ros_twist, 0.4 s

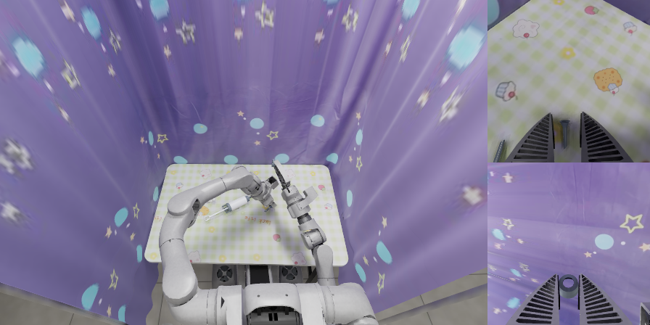R 566 -87 368, 86 39 33, 36 2 -93, 31. L 556 -85 54, 22 -35 -91, -80 -60 3, 43. Camera -117 48 1255, 62 1 -78, -2 -100 -3

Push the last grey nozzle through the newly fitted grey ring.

right_twist: {linear: {x: 0.000, y: -0.001, z: 0.000}, angular: {x: 0.47, y: 0.20, z: 0.19}}
right_gripper: {position: 0.000}
left_twist: {linear: {x: -0.001, y: 0.002, z: -0.030}, angular: {x: 0.00, y: 0.00, z: 0.00}}
left_gripper: {position: 0.044}
